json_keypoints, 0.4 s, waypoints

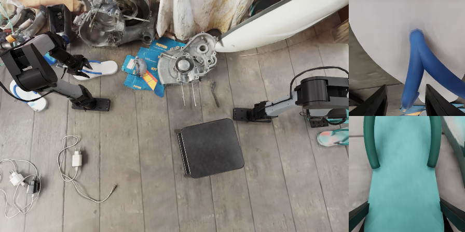R 20 -787 14, 11 -68 -73, -99 -16 -1, 75. L 167 464 43, -6 -34 -94, 99 -14 -2, 48. Camera -204 -29 890, 19 1 -98, 7 -100 0
{"right": {"points": [6.0, -706.2, 100.9, 66.6, -780.1, 14.1, -27.5, -794.9, 13.3]}, "left": {"points": [175.0, 505.0, 155.5, 201.0, 459.4, 42.4, 133.5, 469.2, 43.5]}}

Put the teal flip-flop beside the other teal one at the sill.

{"right": {"points": [6.0, -706.1, 100.9, 77.8, -778.3, 14.2, -38.8, -796.7, 13.3]}, "left": {"points": [175.5, 505.4, 155.4, 181.4, 461.6, 43.0, 155.1, 465.4, 43.3]}}
